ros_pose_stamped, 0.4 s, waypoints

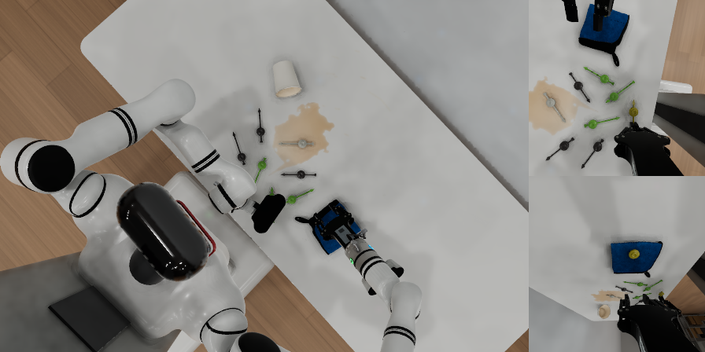R 292 -193 92, 13 68 -72, -98 19 0, 37. L 171 -4 23, 0 0 -100, -99 -15 0, 2. Camera 197 -74 1321, 5 5 -100, 69 -72 0
right_pose: {position: {x: 0.2922, y: -0.1927, z: 0.0917}, orientation: {x: -0.589, y: 0.717, z: 0.237, w: 0.288}}
right_gripper: {position: 0.0372}
left_pose: {position: {x: 0.1714, y: -0.0036, z: 0.0229}, orientation: {x: 0.757, y: -0.653, z: 0.000, w: 0.003}}
left_gripper: {position: 0.0020}

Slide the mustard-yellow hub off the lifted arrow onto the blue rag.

right_pose: {position: {x: 0.2907, y: -0.1073, z: 0.0975}, orientation: {x: -0.619, y: 0.681, z: 0.263, w: 0.290}}
right_gripper: {position: 0.0376}
left_pose: {position: {x: 0.2187, y: 0.0062, z: 0.0612}, orientation: {x: 0.732, y: -0.681, z: 0.001, w: 0.001}}
left_gripper: {position: 0.0000}
